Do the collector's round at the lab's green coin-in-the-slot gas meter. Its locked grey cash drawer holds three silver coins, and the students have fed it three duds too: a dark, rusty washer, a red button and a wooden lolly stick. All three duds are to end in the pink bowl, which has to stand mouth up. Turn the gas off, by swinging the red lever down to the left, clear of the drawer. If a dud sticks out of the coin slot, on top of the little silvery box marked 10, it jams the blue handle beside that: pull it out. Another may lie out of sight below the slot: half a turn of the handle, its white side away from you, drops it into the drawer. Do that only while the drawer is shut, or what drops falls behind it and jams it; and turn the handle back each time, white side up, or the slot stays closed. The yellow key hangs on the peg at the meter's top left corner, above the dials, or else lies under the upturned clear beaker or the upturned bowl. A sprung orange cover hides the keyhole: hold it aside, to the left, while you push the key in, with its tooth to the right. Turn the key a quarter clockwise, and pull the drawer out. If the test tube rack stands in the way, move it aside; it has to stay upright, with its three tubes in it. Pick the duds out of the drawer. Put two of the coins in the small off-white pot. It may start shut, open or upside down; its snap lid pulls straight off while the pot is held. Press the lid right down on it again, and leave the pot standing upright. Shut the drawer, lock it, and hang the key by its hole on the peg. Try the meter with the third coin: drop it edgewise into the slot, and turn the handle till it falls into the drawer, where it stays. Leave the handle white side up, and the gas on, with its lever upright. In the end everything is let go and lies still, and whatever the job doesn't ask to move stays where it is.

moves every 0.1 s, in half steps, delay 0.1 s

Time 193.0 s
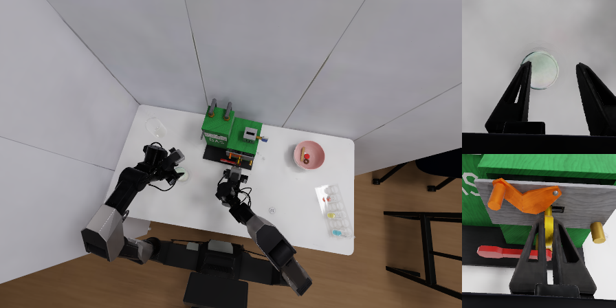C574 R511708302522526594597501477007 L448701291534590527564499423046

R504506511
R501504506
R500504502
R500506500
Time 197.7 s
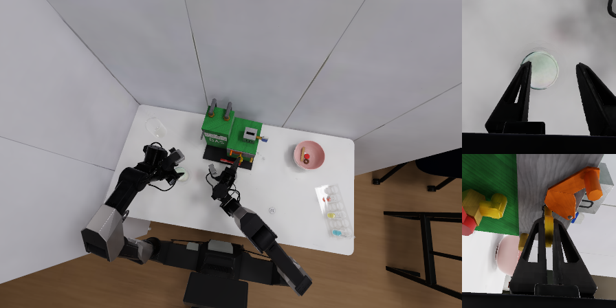C574 R512708305547502588493400506007 L448701291534590527564499423046

R504494497504502510494
R504496497505502517494
R501494496504502510494
R502494498
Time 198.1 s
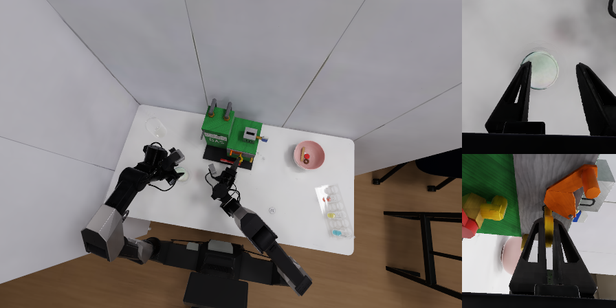C574 R512708305547503588499400504007 L448701291534590527564499423046

R502494498
R502494498
R502494498
R502494498
R502494498
R504496497
R504496497
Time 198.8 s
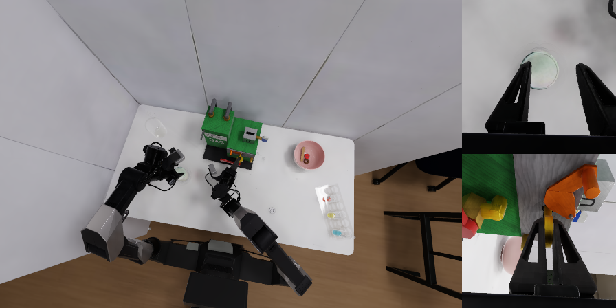C574 R512708305547502588499400504007 L448701291534590527564499423046

R502496498
R502496498
hold
hold
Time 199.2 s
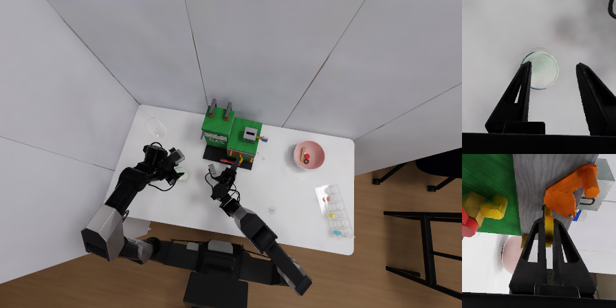C574 R512708305548502588499400503007 L448701291534590527564499423046

R501498494
R498498488
R498498486
R498498486
R497498484
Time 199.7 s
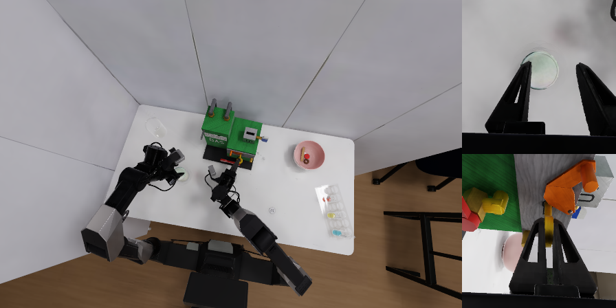C574 R512708303548502588499400503007 L448701291534590527564499423046

R497498484
R497498484
R498498486
R498500486
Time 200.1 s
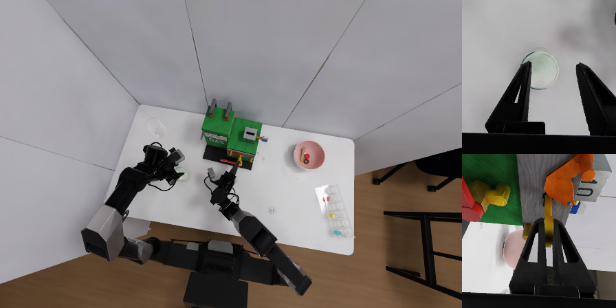C574 R512708300549502587499400503007 L448701291534590527564499423046

R490498490
R488498488
R485498486
R488498492
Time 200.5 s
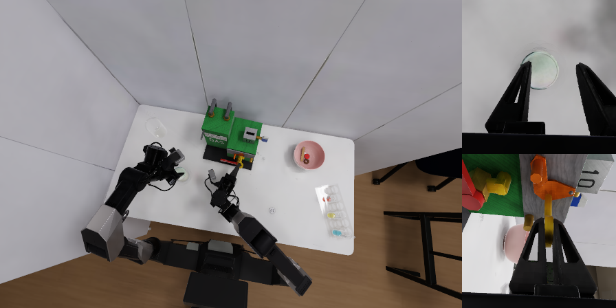C574 R512708298550502587499400503007 L448701291534590527564499423046

R491498497
R492498501
R494500501
R494500501
R494500501
R494500501
R494500501
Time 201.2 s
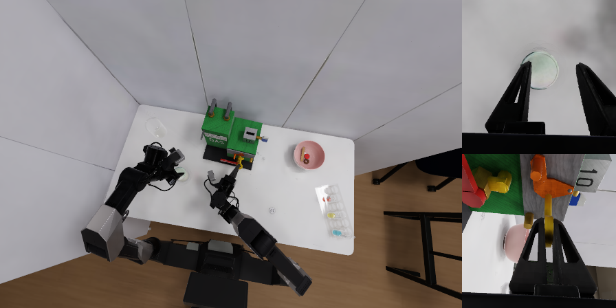C574 R511708297549502587499400503007 L448701291534590527564499423046

hold
hold
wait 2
R495496481490498502494 L513498504502516502500
R487492460480496501494 L525494506507532503500
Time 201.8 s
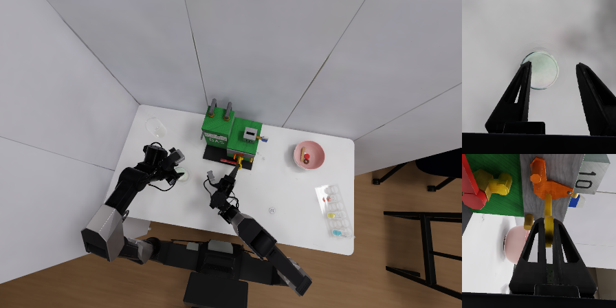C574 R511709297548504588499400505007 L448701291534590527562500422046

R477470461479486494494 L534494506507536503500
R473456474482474489494 L537498504505538503500
R473462486486470488494 L539496503507538503500
R478472490487470484494 L537496504506538501500
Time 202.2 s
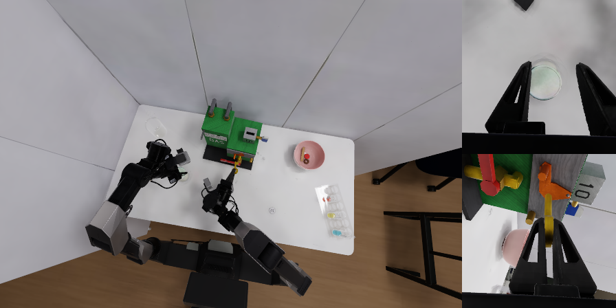C574 R506706291537514592492402519007 L453699292539589523541506409046

R479480494489468484494 L537496502506538501500
R479484494491468483494 L535496502508538501500
R481486497493468483494 L538498499508538501500
R482490501493468483494 L536498498508538501500
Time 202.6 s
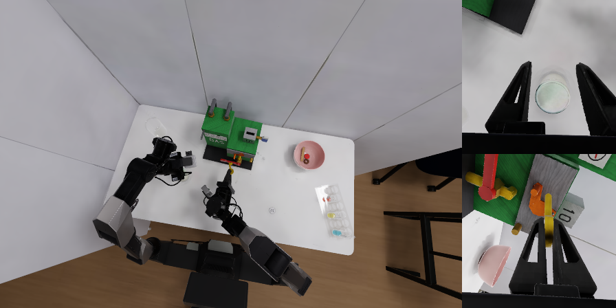C574 R500704290517519597473407523007 L460698293543588518515512402046

R482494503495470483494 L536498498508538501495
R485496507495470483494 L536498496508538499495
R485498505497468482494 L538500496508538499500
R487496504501470482494 L535500494510538498500
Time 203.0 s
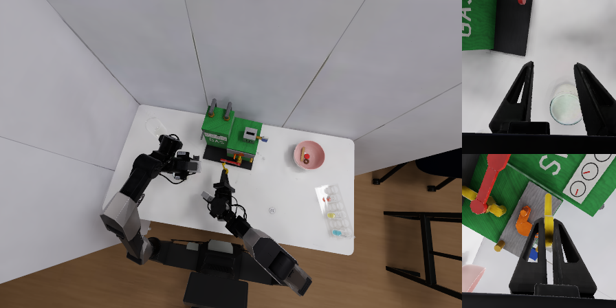C574 R494704290496523597455413519007 L466697292548587512489519403042

R488496502503470483494 L535500494510538498500
R486496498503468483494 L535500492510536498500
R487494496505470483494 L535502492510536496500
R489490496507472485494 L535502490510536496500
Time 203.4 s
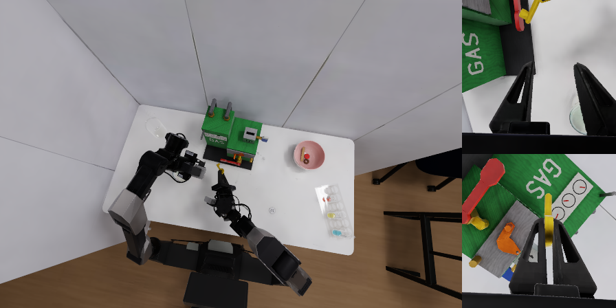C574 R490704289475524594440420504007 L472696291551586506464527411041

R496492499507484491494 L521504494506522497500
R499494496507486493494 L519504493504520497500
R493494493507482491494 L519502493506522497500
R495494495505482491494 L521502492506520499500
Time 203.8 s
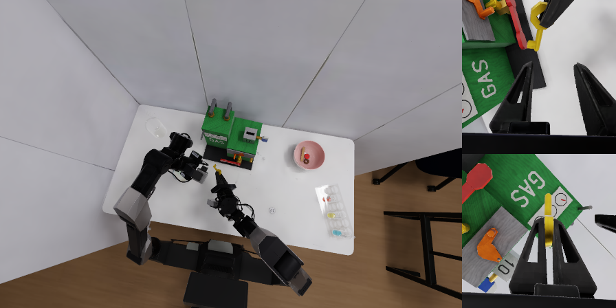C574 R487703288463522590434426491007 L476696290554584501450533420041

R500492498505490493494 L517504493504514499500
R502492498507490493494 L510502496502508500500
R495494493507484493494 L506502497
R495494493507482493494 L504504497
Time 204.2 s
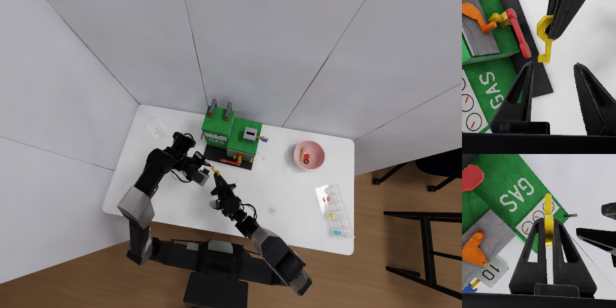C574 R485703286454521586431431481007 L478696289554584499444535425041

R499494496507488495494 L504504497
R504494501 L504502497
R507498503 L504502497
R505498503 L504502497
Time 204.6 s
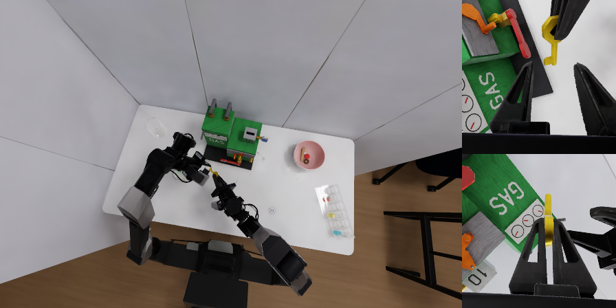C574 R484702285448520583430434473007 L478696289554584499444535425041

R505498503
R504498501
R502496502
hold
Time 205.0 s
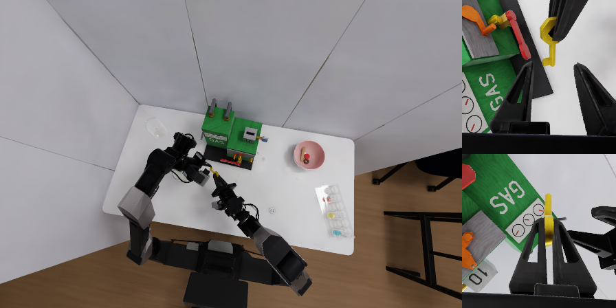C574 R485702286449520583430434473007 L479696289554584498443535425041

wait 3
L508516501500498500490
L516528501500498498491
L514528498498500500495
L512522498500500500494
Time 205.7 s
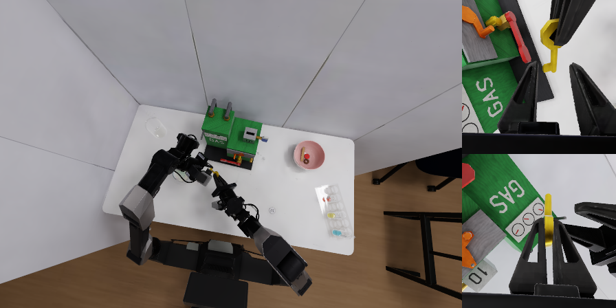C574 R485702286449520584430434473007 L481700289554584498444535425033

L512514500502500500494
L510516496
L506510499
L504510499
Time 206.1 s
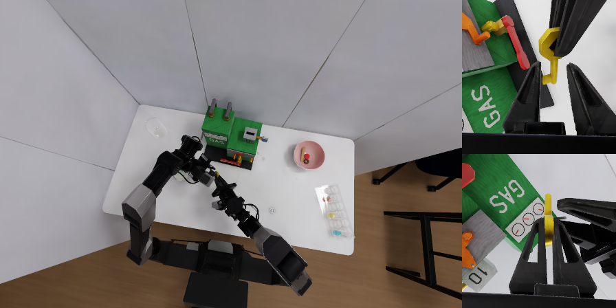C574 R485702286449520584430434473007 L483703289555584498443535425028

L506510501
L508510499
L506508501
L502506500500500500473
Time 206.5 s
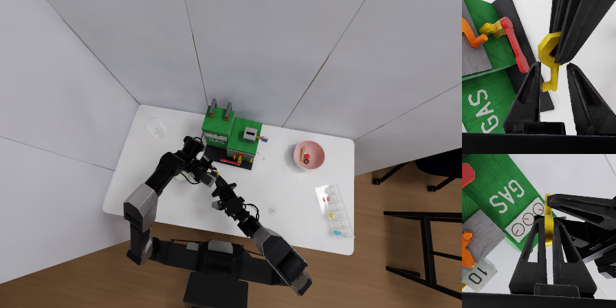C574 R485702286449520584430434473007 L484705289555584498443535425028

L500502500500498500473
L500500500500498500486
L500498502500500500494
L498498502502500500494
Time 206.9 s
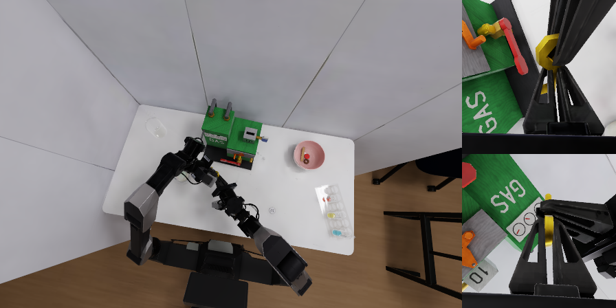C574 R485702286449520584430434473007 L485706289555584498444535425007

L498496502502500500494
hold
hold
hold
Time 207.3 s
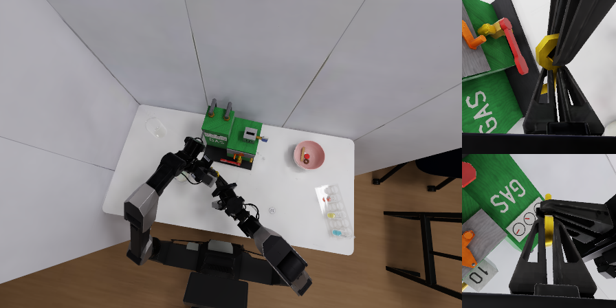C574 R485702286449520584430434473007 L485706289555584498444535425007

hold
R500502500500500500519
R500502500498500500519
R502502500500502500515
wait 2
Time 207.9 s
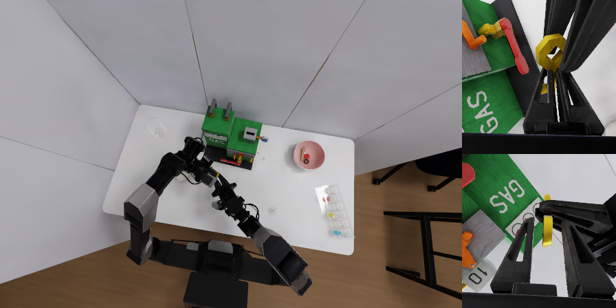C574 R485702286449520584430434473025 L485706289555584498443535425007

hold
hold
R511498482
R521492466
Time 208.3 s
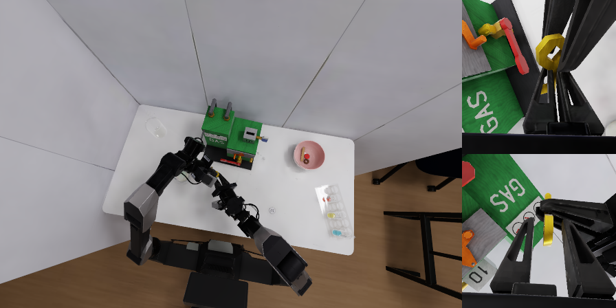C574 R486702285449520584430434474025 L485706289555584498443535425007

R525482455
R526474453
R523494478487504508500
R519514505472508513500
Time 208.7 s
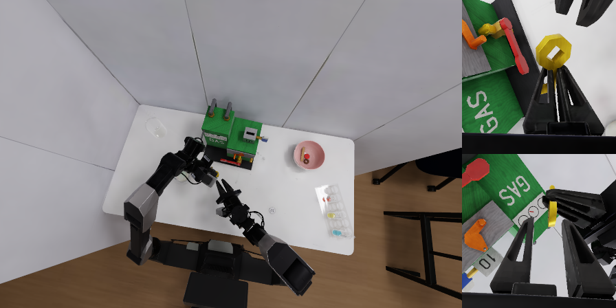C574 R490702278450522584430433476025 L485706289555584498444535425007

R518526519468512514500
R522528525468516514500
R522528523466516514500
R524528520466518514500
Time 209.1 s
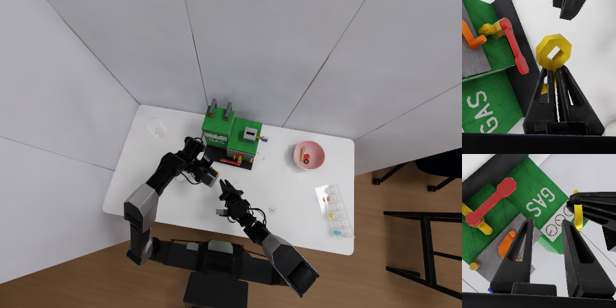C574 R494707280454536581436423498025 L485706289555584498444535425007

R527526518468520514500
R527526516470518513500
R528526511470520513505
R530526511470522513505
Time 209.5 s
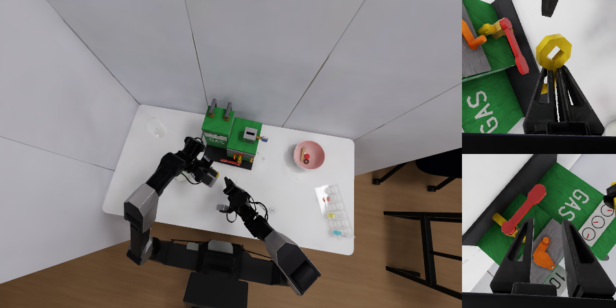C574 R499713283460550577446420525026 L485706289555584498444535425007

R530524509469522511500
R532522507469524511500
R533518504469524511500
R533518502471524511500
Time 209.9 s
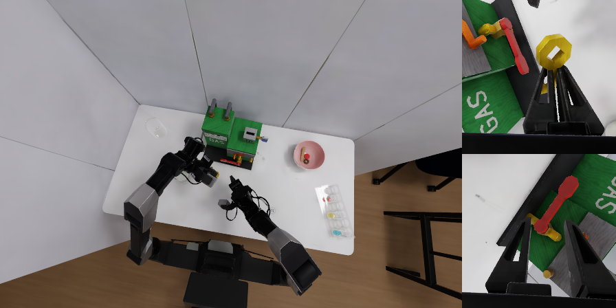C574 R505718283468563570459424550030 L485706289555584498444535425007

R535514500473526511500 L505500517501486492494
R534516498471528511500 L508502533501472484494
R534514496471528511500 L503500538502470477494
R534512496473528511500 L496496535502470475494
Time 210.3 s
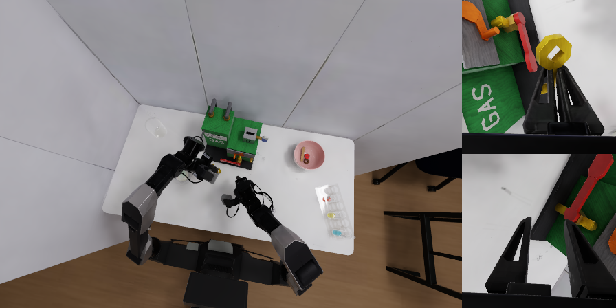C574 R511721282475575562476433571030 L487706293561579505456539419007

R537510492475530508500 L491494532500470474494
R537508492475530508500 L491492528500470474494
R536506488475530508505 L484490523499472472494
R536504488475532508505 L482488515499474472494
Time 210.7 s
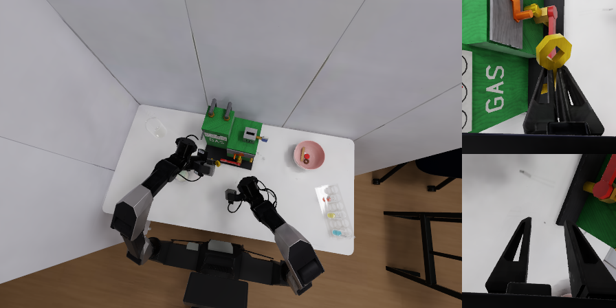C574 R518723280482584552497447585031 L486705300572567519483544412007

R536502486477532506500 L475486510497474470494
R536502486477532506500 L476484504499476470494
R535500482477532506500 L474486504499474470494
R535498480477532506500 L474488504499474472494
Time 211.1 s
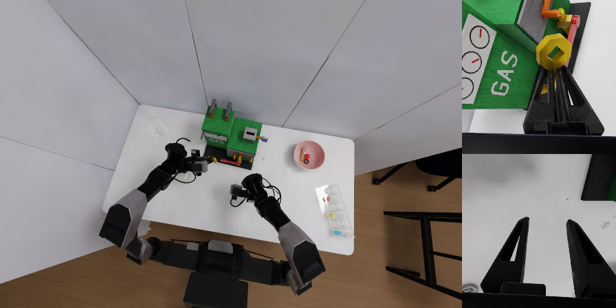C574 R525724276488591540519462591034 L483701302580550532509543410007

R535496478478534504500 L477492510498472474494
R535494478478534504500 L480494514498470474494
R534494476480534501500 L485496519500470476494
R534492476480534501500 L488500522500470478494
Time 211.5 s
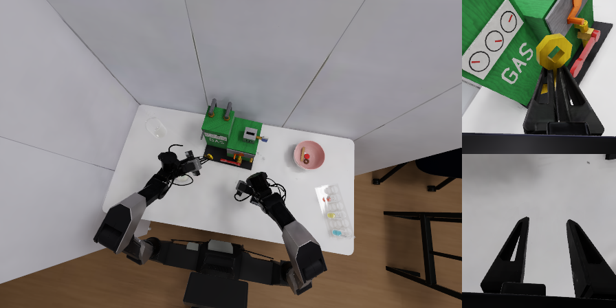C574 R531723271494596528542477588034 L479699305580535548535537414007

R534490474480534501500 L492498522500470476494
R534488474480536501500 L493500519498472474494
R534486472480536499505 L494498513498474474494
R531486470480536499505 L492494510499476472494
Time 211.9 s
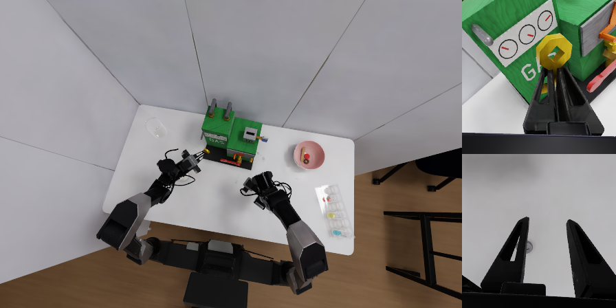C574 R538721265499599515563489577035 L476696311573521566560527425007

R529484469482536499500 L489490504499478470494
R531482468482534499500 L486490502499478470494
R531480466481534497500 L484486503499480470494
R531478466481536497500 L486486502499482468494
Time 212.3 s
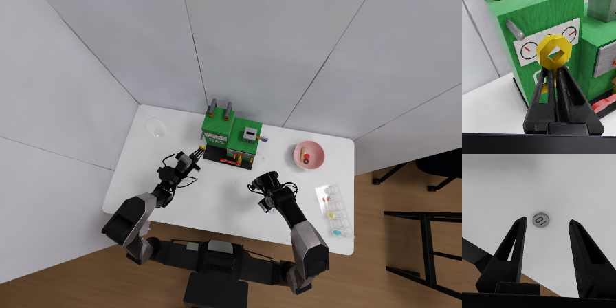C574 R544718258503600501580497560039 L473693313563506577577511437007

R525478469483534497500 L495492517501488480494
R520480474487528496500 L507500527501496492494
R517486479489522496500 L507502531
R510492488494512499500 L503502520
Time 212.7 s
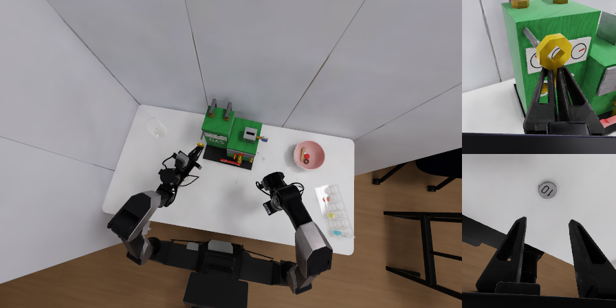C574 R549714252505599489591500542039 L473691316558498581581501442007

R507492491494510499500 L498502511
R507490491494512499500 L497502505
R507492491494512499500
R507492491496512499500
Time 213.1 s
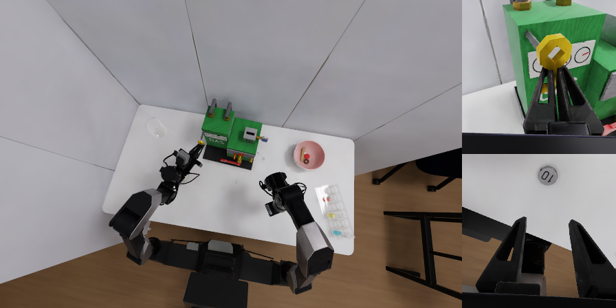C574 R550712249506599485594500535039 L473691318558498582582501442007

R506492489494512499500
R506492489494512499500
R505494493496508499500
hold
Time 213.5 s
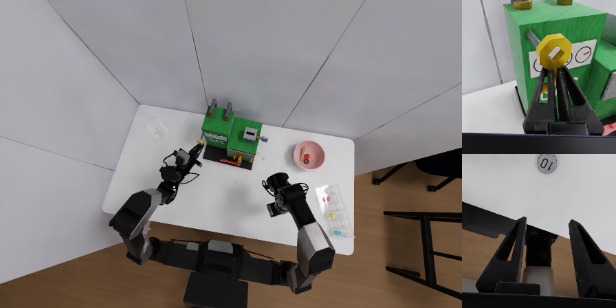C574 R552711247506598481596499528039 L473691318558498582582501442007

hold
hold
hold
L498504502
L495506507
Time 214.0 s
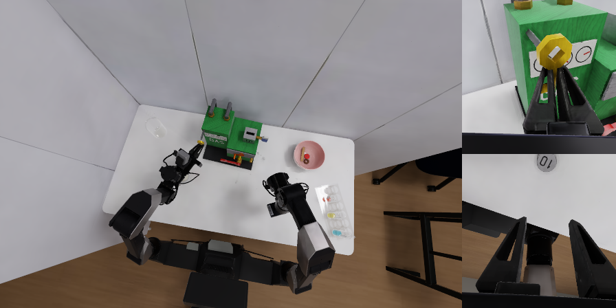C574 R552711247506598480596499527039 L473691318558498582582501442007

L493508509
L496504513
L500500514
L502498512
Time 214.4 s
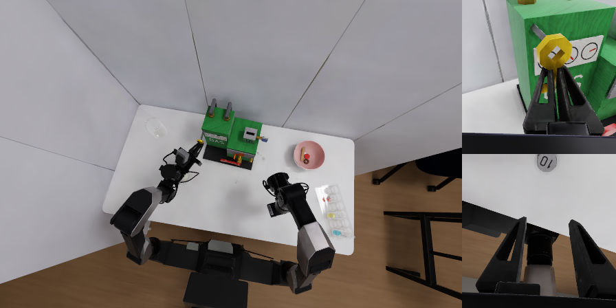C574 R552711247506598480596500527039 L472693320558498582582501442007

L504498511
L504500513
L502500512
L502500512
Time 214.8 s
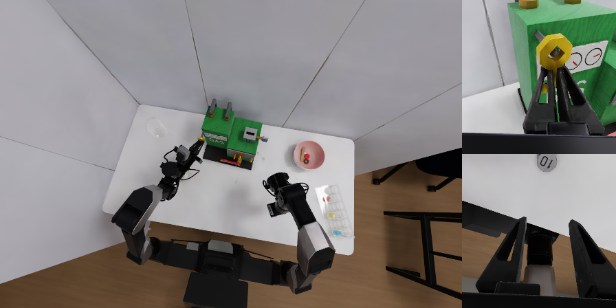C574 R552711247506598480596500527039 L473692322558498582582501442007

L504500513
L504500511
L502500512
L502500514
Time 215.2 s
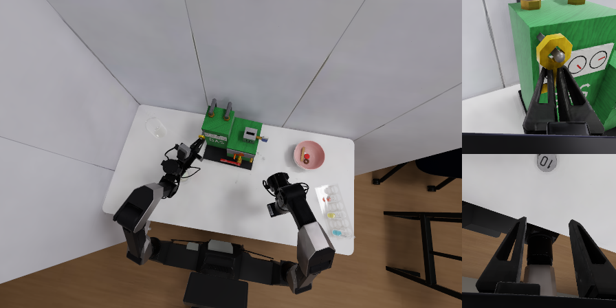C574 R552711247506598480596500527039 L473692324558498582582501442007

L502498512
L504500511
L504500513
L504500511
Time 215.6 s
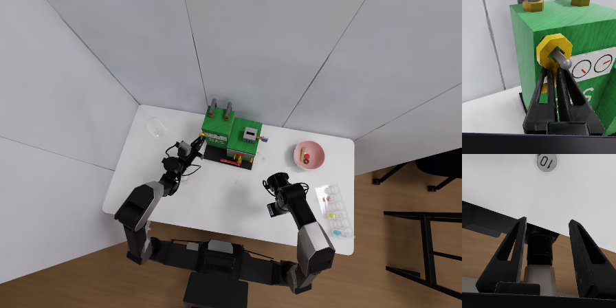C574 R552711247506598480596500527039 L474692327558498582582501442007

L501500508
hold
hold
hold
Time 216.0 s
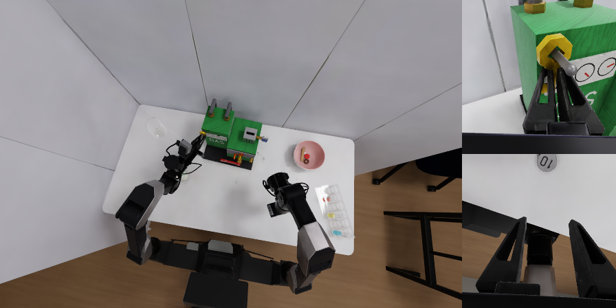C574 R552711247506598480596500527039 L474692328558498582582501442007

hold
L500502500
L500504500
L500504500500500500520
L500504498500500500520
L500500498500500500516
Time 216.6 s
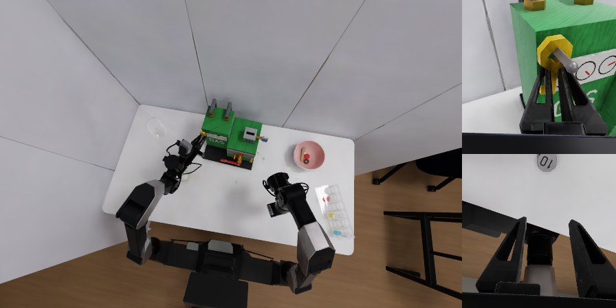C574 R552711247506598480596500527039 L474693328558498582582501442017

hold
hold
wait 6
R501520504 L487500482
R499542506 L475500464
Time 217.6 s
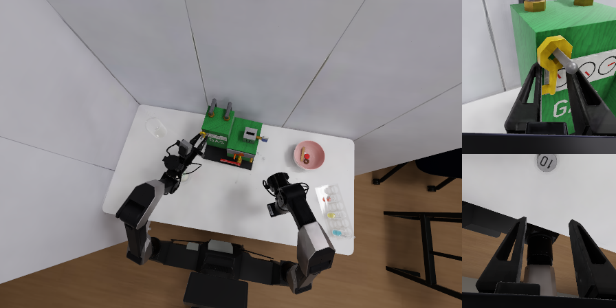C574 R552711247506598480596500527039 L474693328558498582582501442026

R501564504 L463498452
R500574500 L461494448498500500500
R502552498 L472498464
R503536495 L474492466493498505515
